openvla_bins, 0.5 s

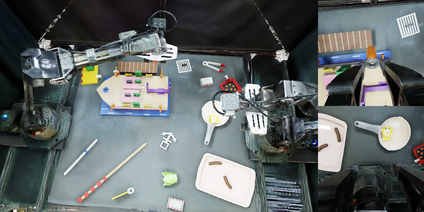R 267 40 697, -17 33 93, 5 -94 34, 57. L -14 -189 847, 1 -2 100, 100 8 0, 22. Camera 899, 0 -35 -94

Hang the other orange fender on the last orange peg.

128 128 128 128 128 128 235 144 122 169 128 124 124 41
